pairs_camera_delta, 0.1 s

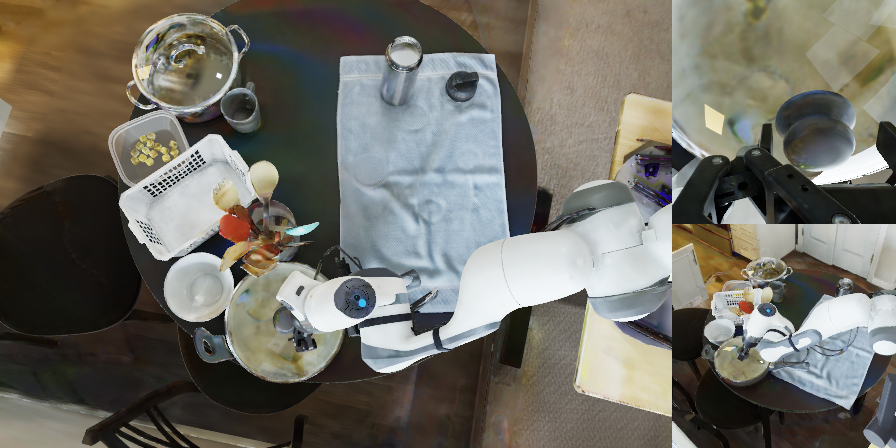R -102 212 1246, -39 26 88, 20 96 -20, 75. Camera 1383, 0 -20 -98

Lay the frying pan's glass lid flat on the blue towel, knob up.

position x=-8 y=-1 z=+2 rotation rx=-0.3 ry=-0.6 rz=+0.2 grip=+1
